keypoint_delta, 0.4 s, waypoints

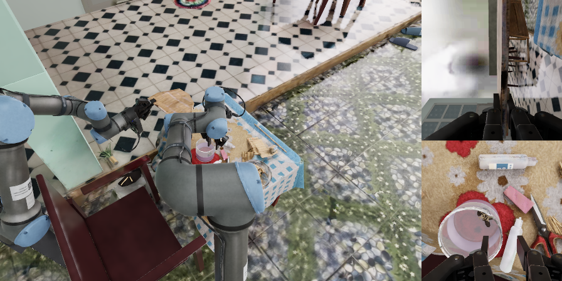R 12 978 750, 0 100 0, 87 0 -49, 36. L -278 909 963, 71 0 71, 0 100 -1, 9. Camera 1087, 0 78 62, 100 0 0

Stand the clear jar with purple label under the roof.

R501532500496500502504500498 L500500500500491500500509500
